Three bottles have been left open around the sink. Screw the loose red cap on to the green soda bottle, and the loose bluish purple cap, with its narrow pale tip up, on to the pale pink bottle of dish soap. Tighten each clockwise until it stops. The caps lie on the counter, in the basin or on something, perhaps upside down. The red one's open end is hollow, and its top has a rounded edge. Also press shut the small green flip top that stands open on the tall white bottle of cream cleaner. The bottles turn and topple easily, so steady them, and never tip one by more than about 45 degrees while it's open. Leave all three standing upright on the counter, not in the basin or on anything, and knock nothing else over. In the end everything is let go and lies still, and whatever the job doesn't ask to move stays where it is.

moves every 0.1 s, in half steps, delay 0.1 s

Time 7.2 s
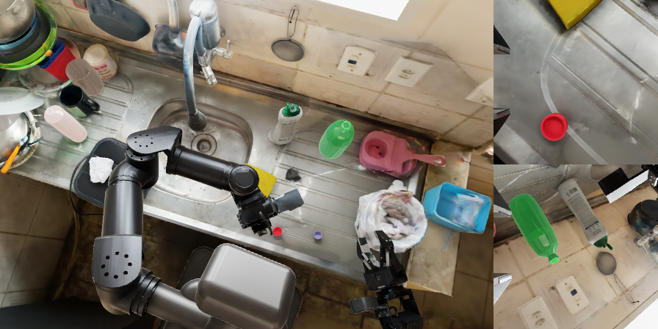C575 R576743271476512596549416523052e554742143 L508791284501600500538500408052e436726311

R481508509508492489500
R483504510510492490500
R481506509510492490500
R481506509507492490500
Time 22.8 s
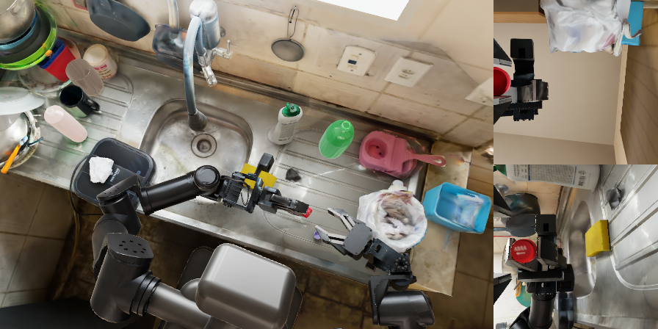C575 R550752281425534557439499421052e590741165 L542757287592477468480403512028e416753282

L501498498495500497490
L502494501495498497490
L502494501493498495490
L502494501493498495490
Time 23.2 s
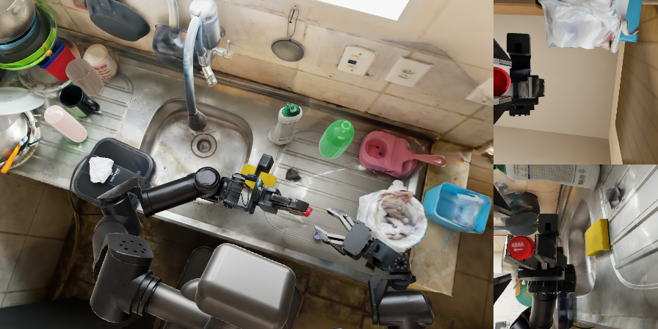C575 R550752281425534557439499421052e590741165 L542757287592474470478404515028e416754281

L503494502493498495490
L502494504493498495490
L500494503493498495490
L500494503493498495490
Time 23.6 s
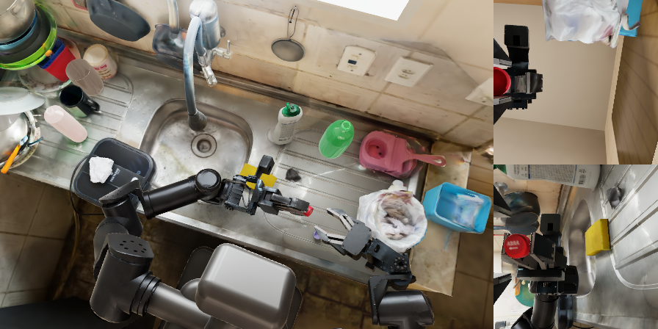C575 R549752281425534557439499421052e590741166 L542755288591469472474405519028e417755280

hold
hold
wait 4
R491504509e501504508
R470514525e504514525
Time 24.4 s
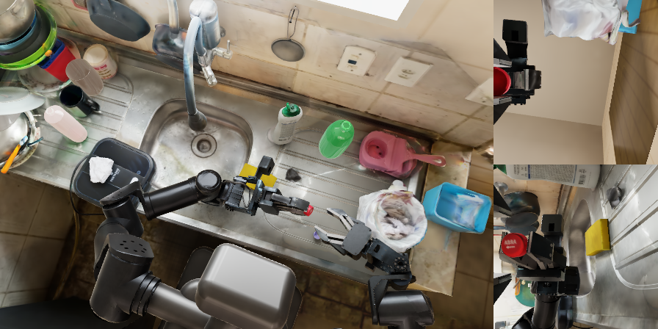C575 R549752282425534557439499421052e590741167 L542755288591468473473406521028e417755280

R453520535501500498500e504520539
R459516530e503516534
R480506515e502508518
R497502505
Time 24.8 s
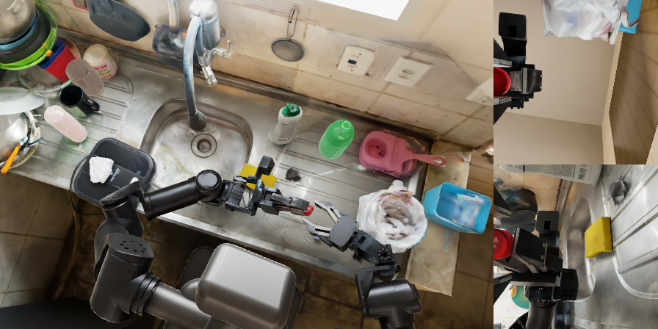C575 R541755287425534557439501420052e591743172 L542755288591468473473406521028e417756280

hold
hold
hold
R503502500499500502460
R502502501499500502460
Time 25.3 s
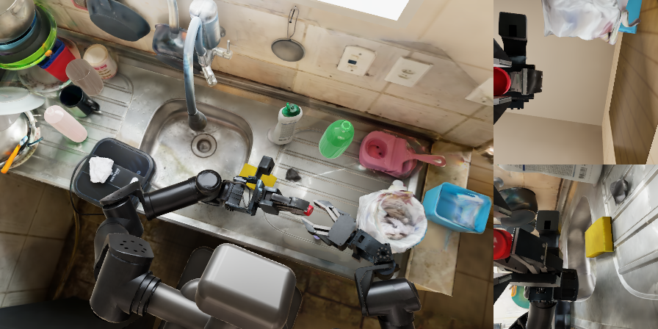C575 R542755287425535557439500421040e591744172 L542755288591468473473406521028e417756280

R500500500500500500461
R500500500500500500473
R500500500500500500473
R500500500500500500473
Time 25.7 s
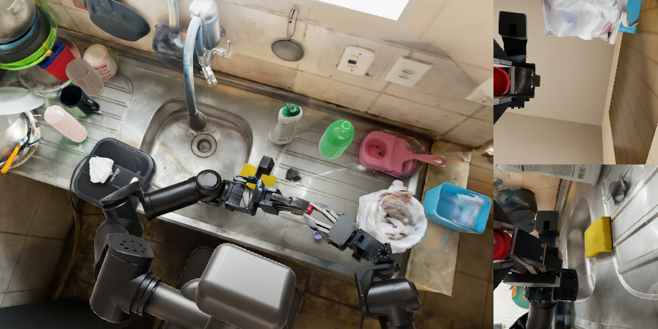C575 R542755287425534557439500421028e591744172 L542755288591468473473406521028e417756280

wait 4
L500500500500500500531
L500500500500500500531
L500500500500500500526
L500500500500500500508
hold
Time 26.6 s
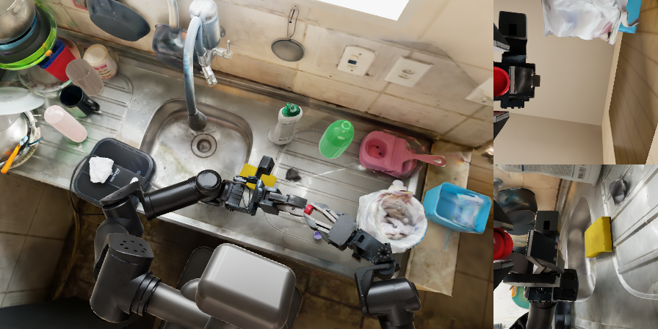C575 R542755288425534557439500421028e591744172 L542755288591468473473406521057e417755280

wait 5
R504498498 L489506505
R507496493 L480510508502500501500
R509496491 L475514512
R509496491 L474512513503498502500
